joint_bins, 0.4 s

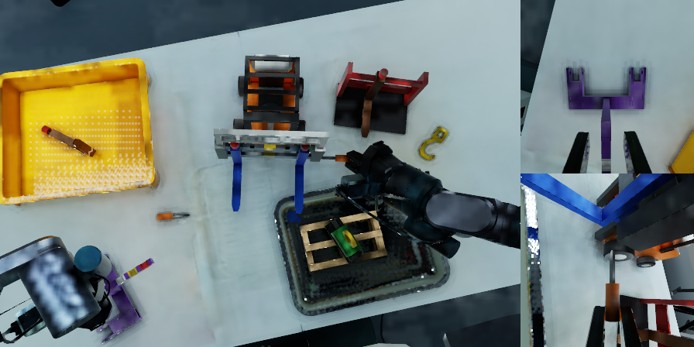R joints -32 -72 62 -108 53 18 -35, 348 -211 90, 66 48 -58, 71 -16 68, 13. L joints -55 99 -66 -139 65 73 -87, 180 343 160, -8 20 -98, 94 35 -1, 32. Camera 172 24 992, 20 -4 -98, -19 -98 0

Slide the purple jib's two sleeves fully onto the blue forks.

128 128 128 128 128 128 128 0 130 123 124 132 120 124 126 170
